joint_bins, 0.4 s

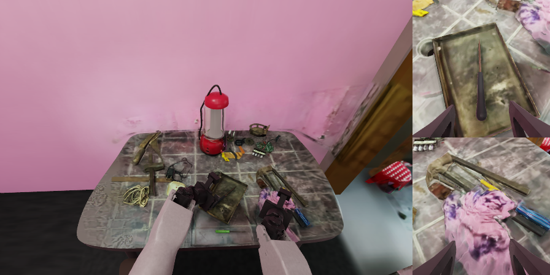R joints 8 1 8 95 -23 -25 -45, 552 -228 129, 68 -41 -60, -52 -86 0, 55. L joints 8 7 -16 -81 -18 32 40, 615 28 116, 48 -54 -69, -75 -67 0, 54. Torso joints -135. Base. Camera 158 61 896, 72 0 -69, 0 -100 1

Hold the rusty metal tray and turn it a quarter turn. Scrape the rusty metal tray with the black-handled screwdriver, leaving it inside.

128 128 128 128 128 128 128 160 128 129 128 128 128 128 128 158 128 128 128 128
